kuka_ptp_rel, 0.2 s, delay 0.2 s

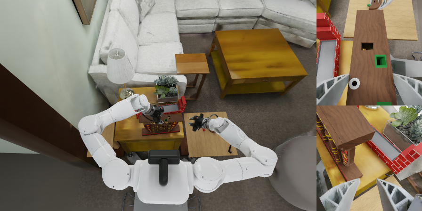R joints -20 -11 -10 -101 48 5 25, 437 -232 195, 45 54 -71, 85 -51 15, 33. L joints 1 -47 13 -94 -54 37 -40, 437 -8 257, 4 -51 -86, -99 -10 1, 63. Camera -98 8 1389, 50 1 -87, 0 -100 -1

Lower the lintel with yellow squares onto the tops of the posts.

R: PTP_REL {A1 -1.00, A2 0.07, A3 -0.32, A4 0.66, A5 1.47, A6 -1.55, A7 -0.59}
R: GRIP(32.7)
L: PTP_REL {A1 -0.03, A2 0.04, A3 0.04, A4 0.00, A5 0.05, A6 -0.01, A7 -0.08}
L: GRIP(21.9)
